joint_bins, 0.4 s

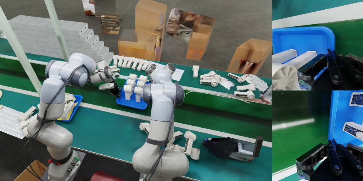R joints 11 47 -3 -83 40 142 -16, 767 -120 71, 22 40 -89, 3 91 42, 7. L joints -10 30 3 -110 -36 129 21, 578 130 65, -14 -41 -90, 3 91 -42, 7. Camera -353 -268 1128, 69 18 -70, 26 -97 0

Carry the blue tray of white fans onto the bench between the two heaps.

125 129 131 131 128 124 124 0 128 123 127 120 125 134 127 1
